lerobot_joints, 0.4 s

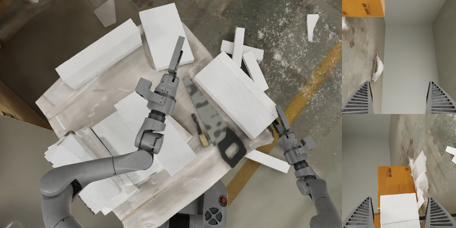R joints -16 -56 -98 -46 162 -21 54, 577 -370 27, 89 40 -24, -21 -10 -97, 107. L joints 8 50 73 -126 -143 -59 1, 696 75 397, 98 -21 1, -1 0 100, 113. Camera 291 66 1442, 16 2 -99, 10 -99 0
{"right_j1.pos": -16.1, "right_j2.pos": -56.4, "right_j3.pos": -97.9, "right_j4.pos": -46.2, "right_j5.pos": 162.0, "right_j6.pos": -20.8, "right_j7.pos": 54.3, "right_grip.pos": 89, "left_j1.pos": 8.2, "left_j2.pos": 49.6, "left_j3.pos": 72.8, "left_j4.pos": -126.3, "left_j5.pos": -142.6, "left_j6.pos": -59.2, "left_j7.pos": 0.7, "left_grip.pos": 94}

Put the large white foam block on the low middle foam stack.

{"right_j1.pos": -15.7, "right_j2.pos": -56.4, "right_j3.pos": -97.8, "right_j4.pos": -45.8, "right_j5.pos": 161.3, "right_j6.pos": -21.3, "right_j7.pos": 53.8, "right_grip.pos": 52, "left_j1.pos": 8.2, "left_j2.pos": 49.6, "left_j3.pos": 72.8, "left_j4.pos": -126.3, "left_j5.pos": -142.6, "left_j6.pos": -59.2, "left_j7.pos": 0.7, "left_grip.pos": 95}
